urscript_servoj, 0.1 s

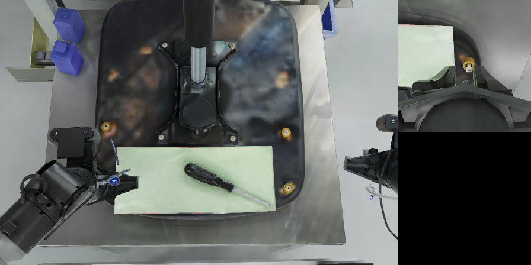R joints -7 54 -42 2 53 -2, 226 -322 128, 49 -6 -87, 12 99 0, 24. L joints -38 67 -50 7 66 -41, 192 179 104, 24 -4 -97, -2 100 -5, 23. Camera 27 3 919, 30 0 -95, -2 -100 0
servoj([-0.1190, 0.9509, -0.7372, 0.0293, 0.9298, -0.0318]) # right
rq_move(182) # right
servoj([-0.6552, 1.1774, -0.8771, 0.1272, 1.1515, -0.7185]) # left
rq_move(188) # left

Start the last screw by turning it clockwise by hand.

rq_move(183) # right
servoj([-0.6503, 1.1625, -0.8801, 0.1559, 1.1447, -0.7128]) # left
rq_move(185) # left
